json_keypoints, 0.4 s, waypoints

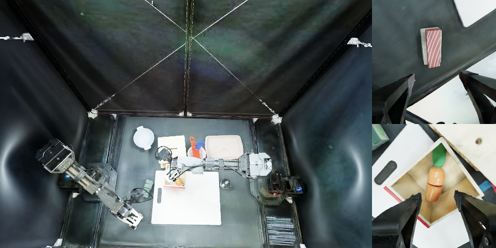R 36 42 124, 3 14 -99, 75 -66 -7, 44. L -192 248 97, -19 -11 -98, -47 -86 19, 62. Camera -214 10 1241, 43 -1 -90, 2 -100 2
{"right": {"points": [31.5, 25.4, 242.3, 11.4, 63.6, 125.8, 59.6, 21.3, 121.4]}, "left": {"points": [-169.1, 261.2, 214.1, -211.1, 212.4, 104.8, -172.5, 283.5, 89.3]}}

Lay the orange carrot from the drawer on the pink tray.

{"right": {"points": [32.4, 48.5, 231.4, 12.6, 70.2, 111.4, 52.1, 26.5, 111.4]}, "left": {"points": [-193.6, 248.2, 196.0, -216.3, 212.2, 76.5, -174.9, 283.4, 75.6]}}
